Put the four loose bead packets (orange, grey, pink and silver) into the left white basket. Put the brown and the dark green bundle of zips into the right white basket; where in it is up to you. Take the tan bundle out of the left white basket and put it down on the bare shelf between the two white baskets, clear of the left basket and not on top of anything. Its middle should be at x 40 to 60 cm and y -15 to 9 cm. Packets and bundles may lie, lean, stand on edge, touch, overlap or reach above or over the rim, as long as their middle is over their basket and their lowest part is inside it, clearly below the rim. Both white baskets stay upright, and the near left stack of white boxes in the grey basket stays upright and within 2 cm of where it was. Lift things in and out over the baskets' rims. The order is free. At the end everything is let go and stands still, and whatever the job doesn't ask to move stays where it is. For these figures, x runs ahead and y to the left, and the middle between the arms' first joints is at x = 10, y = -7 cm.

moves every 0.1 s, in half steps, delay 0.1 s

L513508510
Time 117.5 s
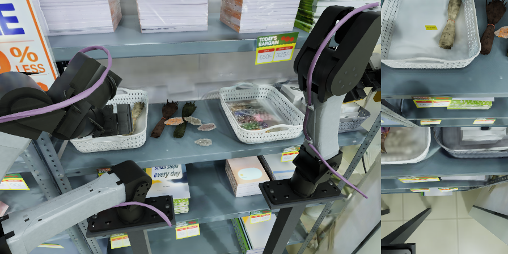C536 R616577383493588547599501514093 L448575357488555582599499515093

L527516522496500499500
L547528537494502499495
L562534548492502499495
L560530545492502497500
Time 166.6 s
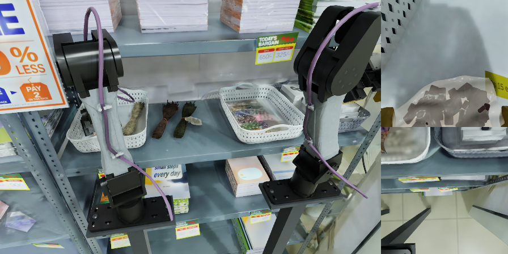C536 R616577383493588546599501514093 L417623417464566566588500548069

hold
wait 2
L500500500500500500516
L500500500500500500516
L500500500500500500511
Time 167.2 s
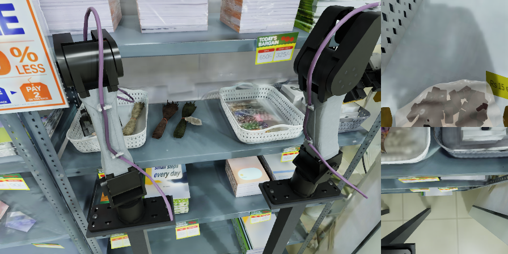C536 R616577383493588546599501514093 L417623417464566566588500548078

hold
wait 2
L500482498
L500462500
L520432499502502502500
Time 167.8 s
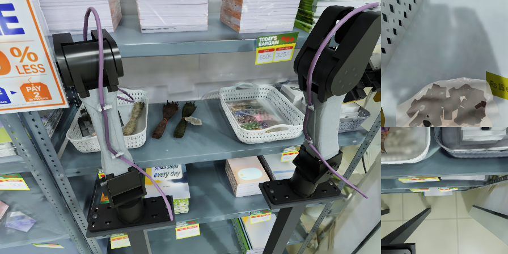C536 R616577383493588546599501514093 L417623417464566566588500548084

L538402504505504505500
L561402511509506507507
L579424516507508505507
L582452508501506504500
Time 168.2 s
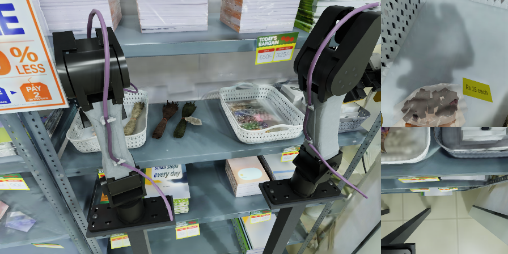C536 R616577383493588546599501514093 L423612418466562571590500544089

L581468502499502504500
L579472500501502506500
L577476498501500506500
L576486495499500508500
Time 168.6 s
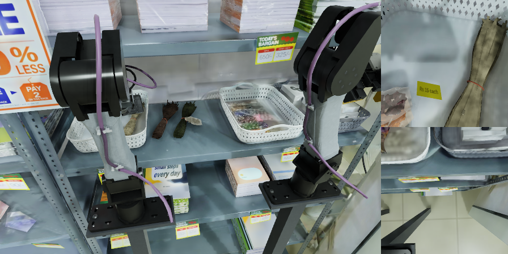C536 R616577383493588546599501514093 L438607422470559575594502535091

L576490493497500508500
L574492493499500510500
L574494493498500512500
L572496495498500512500
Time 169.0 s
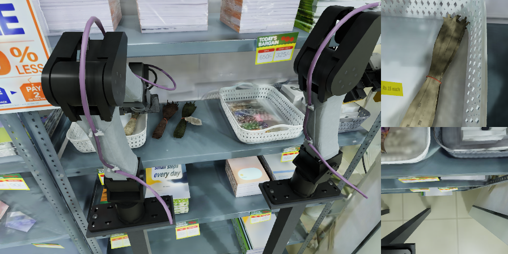C536 R616577383493588546599501514093 L453606423474558577596506528091

L569500496496500514500
L569506498494500513500
L570508503496500514500
L572500507498502514500
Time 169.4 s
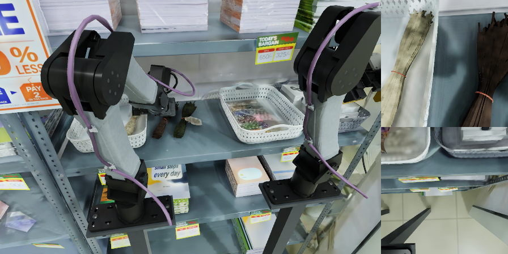C536 R616577383493588546599501514093 L466608423477558578597511521091

L571498511502500512500
L573496513502500510500
L573500515505500509500
L575500515507500509500
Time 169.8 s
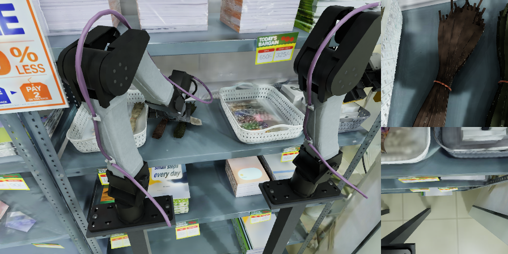C536 R616577383493588546599501514093 L481613423479560578598519511091

L575502515507500507500
L572498517509500505500
L550484518512496502500
L542480518514494500500
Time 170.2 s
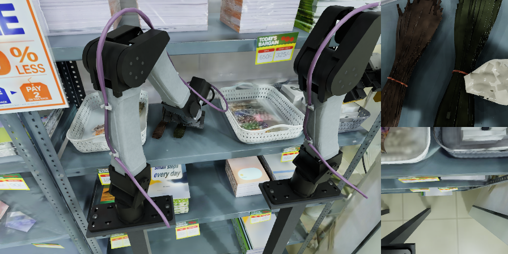C536 R616577383493588546599501514093 L493618423481561577597524504091

L540480518512494500500
L544486517512496502500
L540486514510496501500
L532484513510496500500
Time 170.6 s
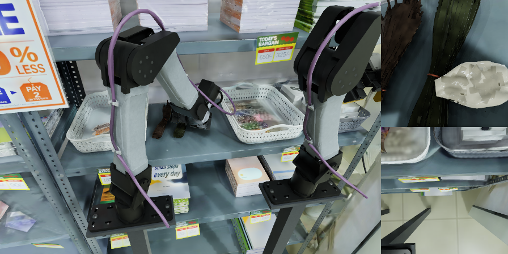C536 R616577383493588546599501514093 L499620424482560578597525503091

L526480514510494500500
L524480514510494500500
L525482512510494500500
L525482512510494500500
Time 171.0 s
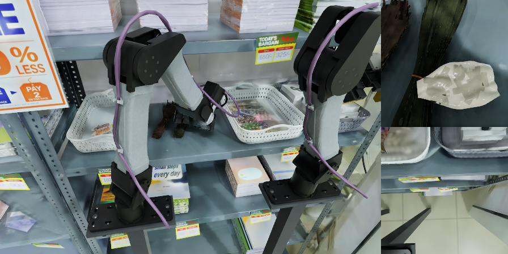C536 R616577383493588546599501514093 L502621425483560578597526501091

L525482512510496500500
L521480511510494500500
L517478511510494500500
L512476512510494500500
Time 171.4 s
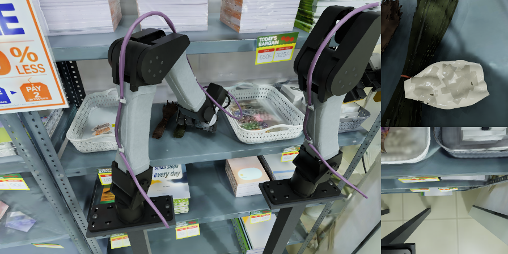C536 R616577383493588546599501514093 L504622425483559579596526501091

L510476512510494500500
L508476511510494500500
L508476511508494499500
L507480509508494499500
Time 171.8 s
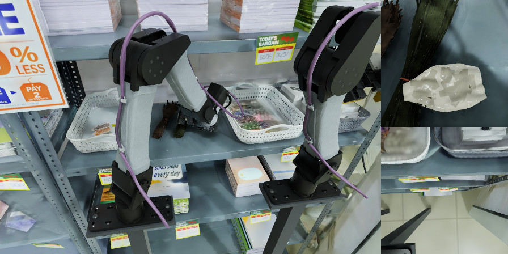C536 R616577383493588546599501514093 L505621425483558580596526502091

L503488505504496501500
hold
L496502497
L498504498
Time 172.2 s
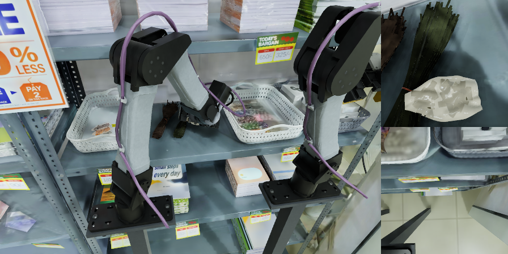C536 R616577383493588546599501514093 L506619427482555581597525504091

L498504498
L498504498
L499504496
L499504496
L499504496
L498504498
hold
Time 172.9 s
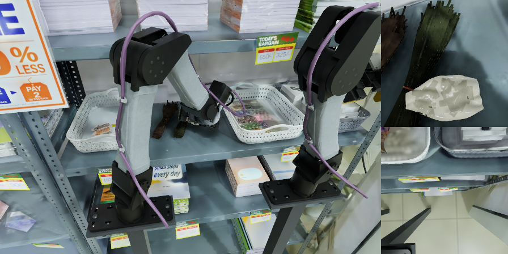C536 R616577383493588546599501514093 L506619426481555581596526505091

hold
hold
L498512514
L494522527
L496522528
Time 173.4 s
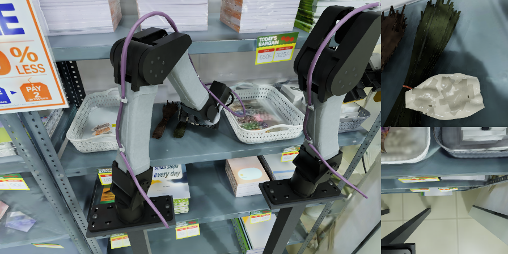C536 R616577383493588546599501514093 L506620426481556580596527504091

L496518530
L497510530507502493500
L502504529507502491500
L502508525507502491500
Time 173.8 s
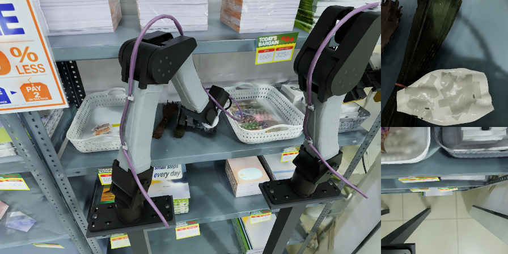C536 R616577383493588546599501514093 L504625428479558579596529504091

L503506519507502493500
L504504517507504493500
L500502514505504493500
L498504512505502495500
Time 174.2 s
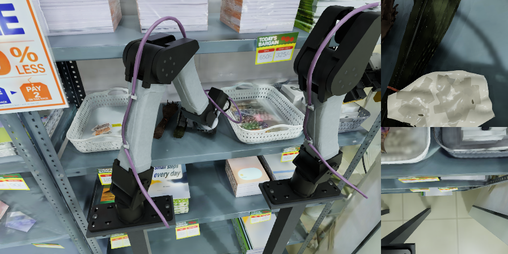C536 R616577383493588546599501514093 L504627429480557580596528505091

L497504510505502495495
L497504508503502496495
L497502508503502496495
L497502508503502496495
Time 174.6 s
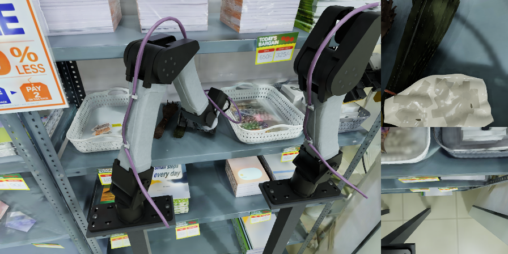C536 R616577383493588546599501514093 L504627430480557580596527505086

L497502506503502496495
L497502506502502498495
L498504500500502498495
L496506497500502500495
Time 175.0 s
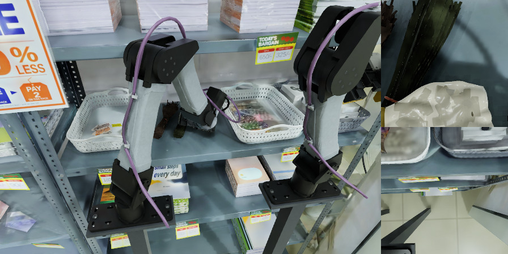C536 R616577383493588546599501514093 L504626431481556581597525505079

L497506495498502500495
L498504498500500502495
L500502498500500500495
L500502498500500500495
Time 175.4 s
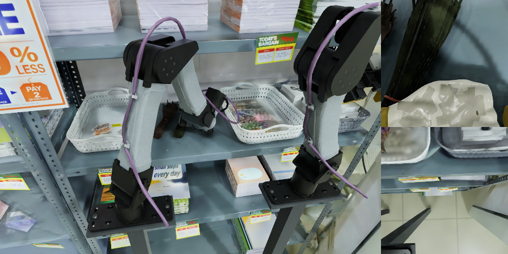C536 R616577383493588546599501514093 L504627431482556581597525504072

L500502498500500500495
L500502498498500500495
L500502498498500500495
L500502498498500500495
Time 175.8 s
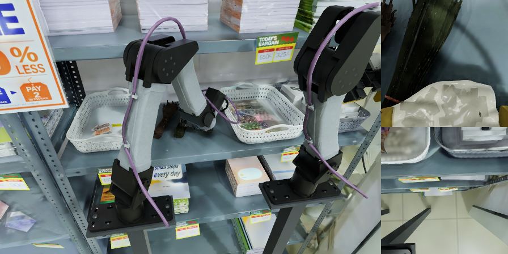C536 R616577383493588546599501514093 L504627431482556581597525504066

L500502498498500502495
L500502498498500502495
L500502498498500502495
L500502498500500502495
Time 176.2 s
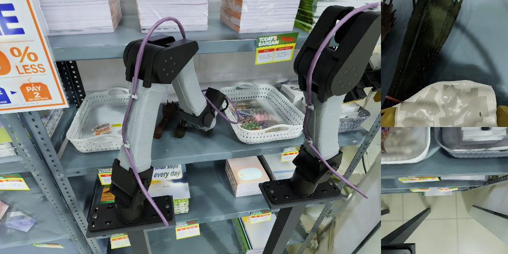C536 R616577383493588546599501514093 L504627431482556581597525504063

L500502498500500502508
L502494498
L502484498
L502484500
